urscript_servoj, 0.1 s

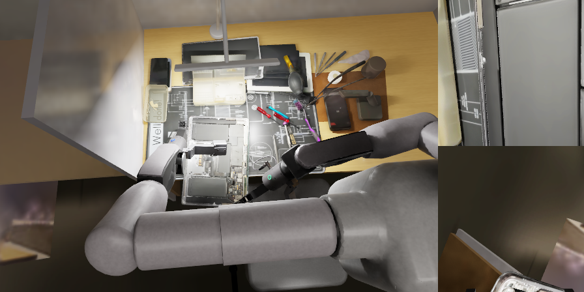R joints 45 -7 -98 -88 -45 -18 51, 82 276 23, -26 53 -81, -36 72 59, 70. L joints -33 90 88 -96 7 1 9, 365 456 9, 69 -9 -71, -71 9 -70, 0. Camera 12 361 899, 29 -2 -96, -8 -100 0
servoj([0.7892, -0.1188, -1.7189, -1.5276, -0.7767, -0.3216, 0.8861]) # right
rq_move(0) # right
servoj([-0.5677, 1.5752, 1.5430, -1.6823, 0.1136, 0.0259, 0.1611]) # left
rq_move(255) # left

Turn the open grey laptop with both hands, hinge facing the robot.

servoj([0.7550, -0.1161, -1.6919, -1.5229, -0.8065, -0.3436, 0.8870]) # right
servoj([-0.5683, 1.5663, 1.5425, -1.6758, 0.1307, 0.0085, 0.1690]) # left
